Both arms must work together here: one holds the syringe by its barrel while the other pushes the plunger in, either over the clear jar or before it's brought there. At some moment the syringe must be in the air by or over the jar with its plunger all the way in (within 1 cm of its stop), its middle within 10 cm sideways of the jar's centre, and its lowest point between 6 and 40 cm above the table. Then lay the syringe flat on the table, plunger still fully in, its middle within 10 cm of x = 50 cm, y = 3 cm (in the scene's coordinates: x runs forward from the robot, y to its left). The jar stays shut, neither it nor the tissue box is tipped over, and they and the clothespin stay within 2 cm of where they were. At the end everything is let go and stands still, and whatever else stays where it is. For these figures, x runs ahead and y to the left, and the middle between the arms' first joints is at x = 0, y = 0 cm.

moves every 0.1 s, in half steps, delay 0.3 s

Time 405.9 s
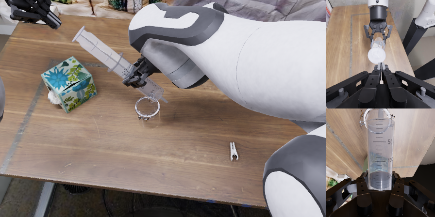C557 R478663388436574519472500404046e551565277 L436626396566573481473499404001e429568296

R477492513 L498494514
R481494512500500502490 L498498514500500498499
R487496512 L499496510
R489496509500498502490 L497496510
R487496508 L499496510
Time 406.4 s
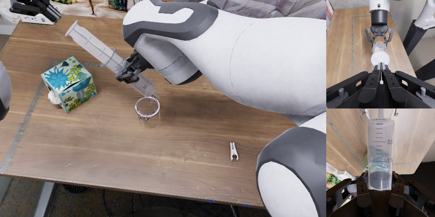C557 R473662391434573519472500404046e550566280 L436625399567572481473500404001e428571301

R487494508500500502490 L499496510500500498499
R489494507 L499498508
R495498505 L499500504
hold
hold
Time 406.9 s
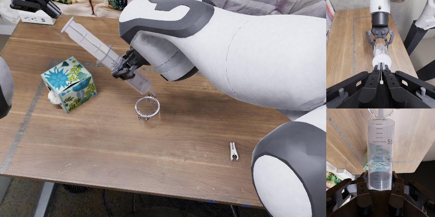C557 R470661393433572519472500404046e550568282 L435624401567572481473500404001e428572302

hold
hold
L510512497
L521524493
L533534492
L535536490
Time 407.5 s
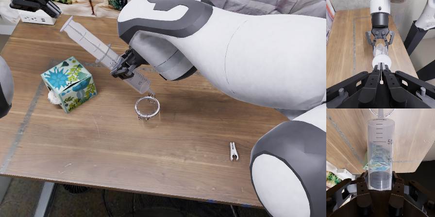C557 R470661393433572519472500404046e550568282 L436624401567571481473500404001e428572302

L533536488
L533538488
L535540488
L535538488
L519524492
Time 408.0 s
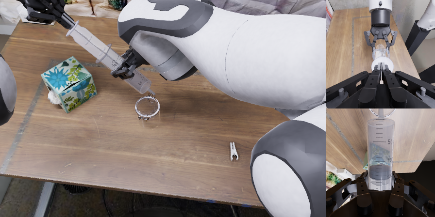C557 R470661393433572519472500404046e550568282 L445634398568571481473500404001e431570299

L515520492
L515520492
L521526491
L515518494
L507512495
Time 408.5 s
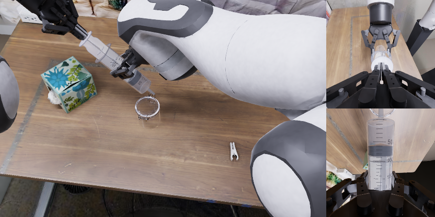C557 R470661393433572519472500404046e550568282 L451640397568571481473500404001e433568297

L505510495
L509514495
L512514497
L512512497
L512512497
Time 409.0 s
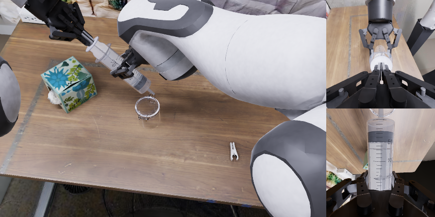C557 R470661393433572519472500404046e550568282 L454643396567571481473500404001e434568296

L508508497
L504506498
hold
hold
hold
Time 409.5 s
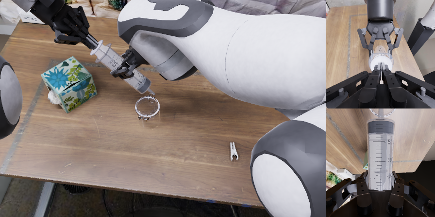C557 R470661393433572519472500404046e550567281 L455645395567571481473500404001e434567296

R513508488 L486488504
R525516477 L473472507
R544530462499496490490 L463462511
R549534456498494482490 L467466508
R549534456497494480490 L475474509
R551534455495494476490 L475474509498500500540
R553536455494492472490 L469470508498500500540
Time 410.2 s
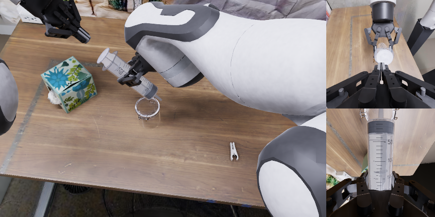C557 R478666386438577517475502403046e551565278 L449639397568571481473500404001e432568297

R543530460495492474490 L472474506498502500540
R543530460495492476490 L477474507500502500540
R549536459495492474490 L477474509500500500540
R548534462497494474490 L475476507498500500540
R542536464497494474490 L484484504498500500540
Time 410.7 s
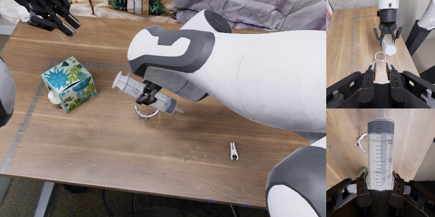C557 R489673376453588511482503402046e551563273 L443633399568571481473500404031e430570299

R542544462497492474490 L496494502500500500536
R542546466495494476490 L502498502500500500528
R537548473497494474490 L498498500500500500519
R533554476496492472490 L498498500500500500510
R527556476497494474490
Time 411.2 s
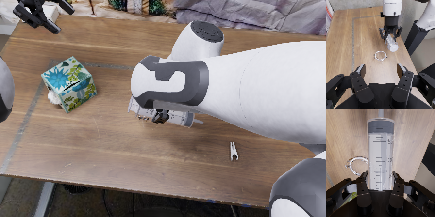C557 R500684367473596505490502401046e551562271 L440630400568571481473500404074e429571301

R526560483497494478490
R525562487497494478490
R520568485497494478490
R511562495498496486490
R506550499
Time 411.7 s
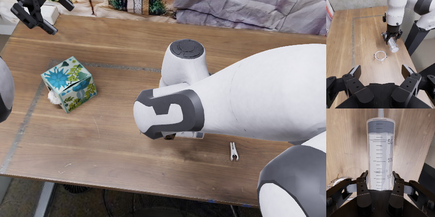C557 R507700361496600500497500400046e549565276 L440629400568571481473500404084e429571301

R506540501
R506534499
R504528498
R502522498
R502520498
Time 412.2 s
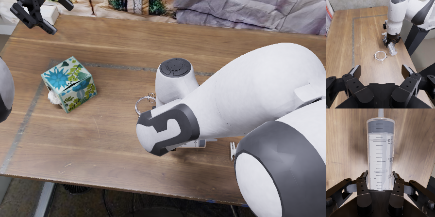C557 R508710360500600499499499400046e546569283 L440629400568571481473500404084e429571301

R502518498
R502518500
R504518499
R502516500
R502510500
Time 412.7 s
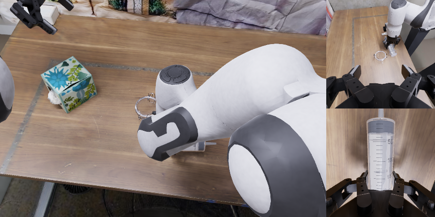C557 R508715360500600499499499400046e545571286 L440629400568571481473500404084e429571301

R502506500
hold
R502504498
hold
hold
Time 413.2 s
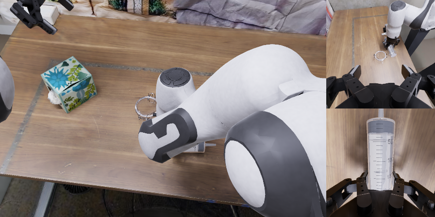C557 R508717360500600500499500400046e545572287 L440629400568571481473500404084e429571301

hold
hold
R502502500500500500539
R502500500500500500539
R500498500500500500539
R500496500500500500531
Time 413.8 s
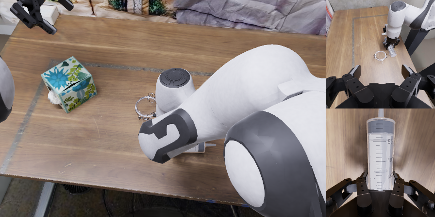C557 R508717360500600500499500400046e545572287 L440629400568571481473500404084e429571301

R498472500500500500522
R500450500500500500513
R500412498
R499396494
R499394494
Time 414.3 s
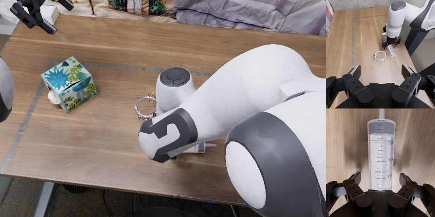C557 R508710360500600500498500400085e546569282 L440629400568571481473500404084e429571301

R499404494
R500434498
R500454498
R498482498
R498492498
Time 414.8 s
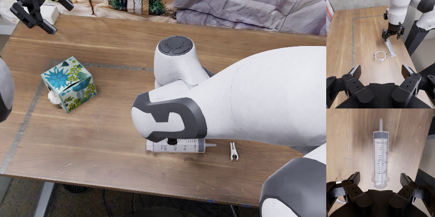C557 R508688360500600500498500400085e549562270 L440629400568571481473500404084e429571301

hold
hold
hold
hold
hold
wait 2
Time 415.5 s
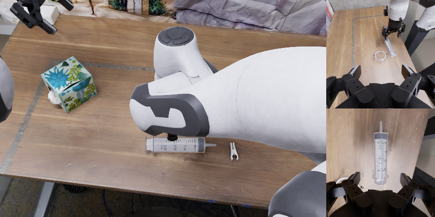C557 R508686360500600500498500400085e550561268 L440629400568571481473500404084e429571301

hold
hold
hold
hold
hold
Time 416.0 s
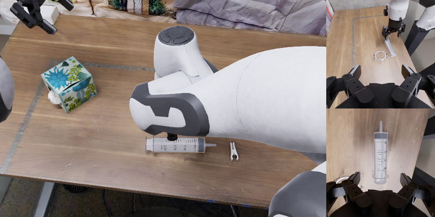C557 R508685360500600499499499400085e550561267 L440629400568571481473500404084e429571301

done
